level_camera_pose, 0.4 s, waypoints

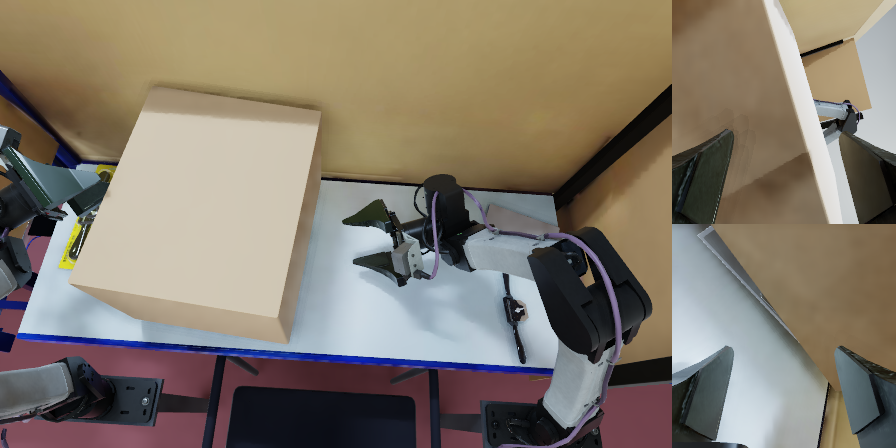R 58 777 303, -96 15 -24, -27 -73 63, 86. L -356 599 332, 79 -6 61, 18 -93 -32, 87. Camera 860, 2 91 40, 100 -3 0
R514694326404515476473427563086 L411650333579494561518407468087

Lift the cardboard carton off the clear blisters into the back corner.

R503686323410505457478408534087 L412651332580495560517407468087
